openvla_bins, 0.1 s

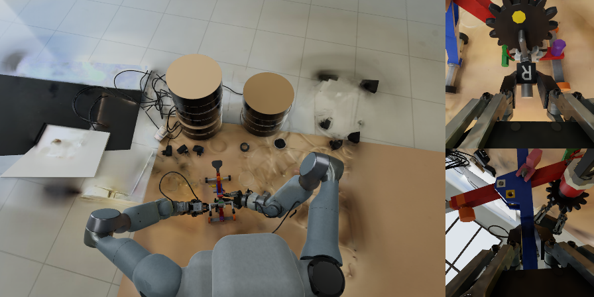R -7 247 1303, -86 -5 50, 8 97 23, 18. L -80 330 1418, 70 14 70, 10 95 -29, 26. Camera 1517, 0 -40 -92

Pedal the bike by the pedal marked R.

128 128 128 128 128 128 0 128 128 128 128 128 128 0
